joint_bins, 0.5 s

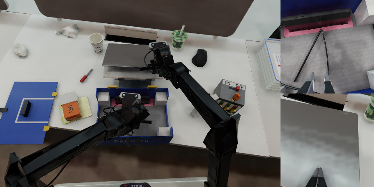R joints 23 119 107 -33 11 11, 538 -110 174, 71 10 -69, 14 -99 0, 0. L joints -53 99 83 -49 -21 -40, 295 8 141, 52 -12 -85, -16 -99 4, 18. Camera 4 8 850, 49 -5 -87, -4 -100 4

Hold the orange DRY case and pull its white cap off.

128 131 122 130 125 129 0 149 113 105 130 124 121 146
